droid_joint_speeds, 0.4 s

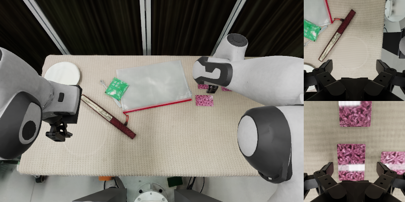R joints -2 33 -1 -113 3 146 40, 608 -273 23, -1 2 -100, -100 0 1, 85. L joints -1 -40 1 -153 -1 113 45, 333 251 298, 0 -3 -100, -100 -1 0, 85. Camera 184 -1 864, 36 0 -93, 2 -100 0

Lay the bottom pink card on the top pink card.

[-0.02, 0.00, 0.02, 0.00, -0.02, 0.00, 0.02, 0.01, 0.00, 0.00, 0.00, 0.00, 0.00, 0.00, 0.00, 0.00]
